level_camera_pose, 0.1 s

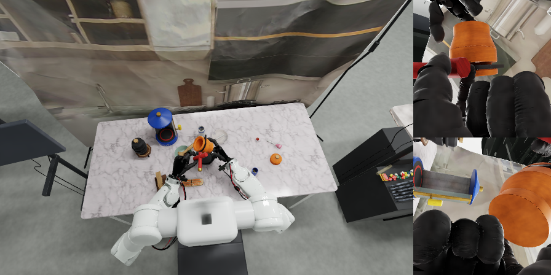R -27 1126 540, -82 -56 -11, 27 -22 -94, 82, tips -38 -105 207, -36 -204 196, -12 -132 120, 20 -127 119, 24 -145 107. L -86 1094 474, 97 -8 24, -25 -30 92, 21, tips -10 141 207, -4 164 191, -15 134 118, 3 130 109, 11 131 104. Camera 1367, -2 88 48, 100 3 0
R493782385418444489527478406082t500500500i500500500m500500500r500500500l500500500 L478773368597492524475470592021t500500500i500500500m500500500r500500500l500500500

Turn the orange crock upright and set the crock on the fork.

R493782384418444489527479406088t497502499i497498500 L478773368597492524475470592000t499500500
